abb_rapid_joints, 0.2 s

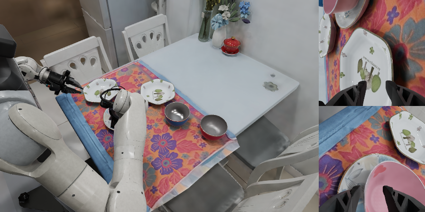R joints -65 -42 49 -122 -8 9 70, 296 -17 128, -2 64 -77, 77 49 40, 30. L joints 146 -65 -126 -127 42 -37 -37, 260 287 81, 64 -43 -64, -63 18 -75, 24. Camera 66 -593 832, 43 52 -74, 77 -64 0
T_ROB_R: MoveAbsJ [-64.9,-41.6,48.7,-122.1,-8.1,9.1,69.6], vmax, fine, tool0;
T_ROB_R: g_MoveTo 29.9;
T_ROB_L: MoveAbsJ [145.5,-65.2,-126.0,-127.1,41.7,-36.9,-36.8], vmax, fine, tool0;
T_ROB_L: g_MoveTo 23.9;

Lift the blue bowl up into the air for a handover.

T_ROB_R: MoveAbsJ [-64.5,-41.5,48.8,-122.3,-8.0,9.3,70.0], vmax, fine, tool0;
T_ROB_R: g_MoveTo 30.4;
T_ROB_L: g_MoveTo 25.3;
